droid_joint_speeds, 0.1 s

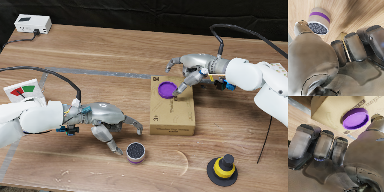R joints -11 -30 -52 -71 -17 8 28, 645 8 109, -12 41 -91, -96 -28 0, 85, tips -54 -119 233, -51 -220 233, -13 -144 130, 6 -146 130, 25 -150 123. L joints 30 61 47 -85 11 -42 -21, 438 141 65, -27 -43 -86, 84 -54 0, 75, tips -46 122 237, -46 208 236, -12 143 138, 9 144 134, 28 149 125. Camera 25 52 849, 60 6 -80, 9 -100 0

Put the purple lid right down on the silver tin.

[-0.11, 0.01, -0.01, -0.15, -0.08, -0.24, -0.13, 0.08, 0.000, 0.000, 0.000, 0.000, 0.000, 0.000, 0.000, 0.000, 0.000, 0.000, 0.000, 0.000, 0.000, 0.000, 0.000, 0.00, 0.00, 0.00, 0.00, 0.00, 0.00, 0.00, 0.18, 0.000, 0.000, 0.000, 0.000, 0.000, 0.000, 0.000, 0.000, 0.000, 0.000, 0.000, 0.000, 0.000, 0.000, 0.000]
